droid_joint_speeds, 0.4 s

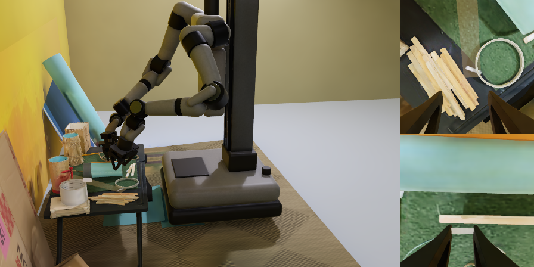R joints -21 7 -55 -64 -36 36 -53, 469 -6 32, 0 13 -99, 100 1 1, 22. L joints 8 53 -15 -122 10 59 -28, 427 233 118, 26 -22 -94, -65 -76 0, 49. Torso joints 245. Base. Camera 367 1828 820, -15 -93 -34, -99 16 0

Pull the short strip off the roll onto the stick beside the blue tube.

[0.04, -0.09, 0.07, 0.17, -0.07, -0.11, 0.04, 0.80, 0.00, 0.00, 0.00, 0.00, 0.00, 0.00, 0.00, 0.44, 0.000, 0.000, 0.000, 0.000]
